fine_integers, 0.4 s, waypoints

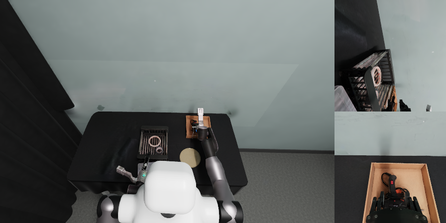R 680 -207 109, 76 -1 -64, -1 -100 0, 47. L 373 145 151, 97 -6 -25, 24 -12 96, 21. Camera -125 4 1234, 63 2 -78, 4 -100 1
68014,-20677,10934,28438,-139,13232,4717,37261,14476,15110,15078,12757,11154,2093

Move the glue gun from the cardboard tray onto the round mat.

68003,-20639,10912,28429,-136,13229,4596,33202,12700,12541,14557,13539,10316,2070
